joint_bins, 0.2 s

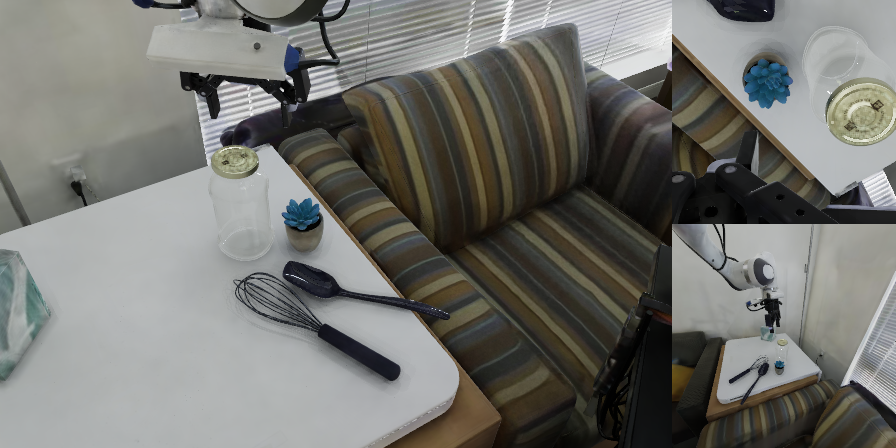R joints -11 38 14 -84 -21 123 83, 731 -29 265, 6 -15 -99, 96 29 1, 88. Camera 352 489 683, 33 -65 -69, -89 -45 0

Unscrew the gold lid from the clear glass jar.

131 141 126 148 129 120 132 255
